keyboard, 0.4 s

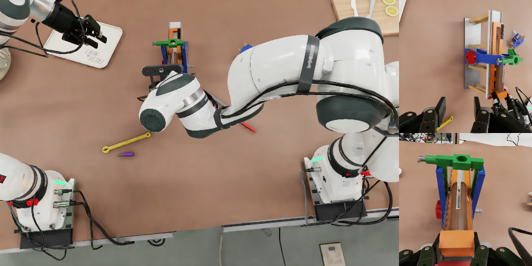R -102 921 526, 6 68 73, 99 -11 2, 45. L -338 802 601, 57 82 0, 82 -57 1, 44. Camera 1088, -1 94 33, 100 1 0

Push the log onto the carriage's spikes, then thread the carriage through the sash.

R> a5 f1 q1 x41
